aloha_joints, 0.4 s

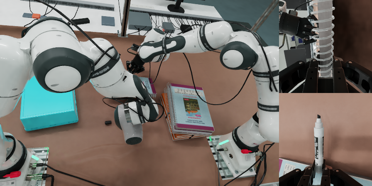R joints 39 46 2 -92 23 148 27, 533 -10 24, 1 32 -95, -10 -94 -32, 16. L joints -63 35 -14 -125 107 105 -67, 341 19 79, 95 -12 -28, -28 4 -96, 21. Camera -251 201 865, 58 -23 -78, -14 -97 18
[-1.095, 0.614, -0.240, -2.184, 1.859, 1.834, -1.177, 0.24, 0.683, 0.808, 0.042, -1.599, 0.404, 2.583, 0.473, 0.19]

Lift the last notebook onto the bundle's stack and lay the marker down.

[-1.077, 0.581, -0.241, -2.179, 1.858, 1.851, -1.148, 0.00, 0.633, 0.781, 0.027, -1.545, 0.402, 2.464, 0.447, 0.00]
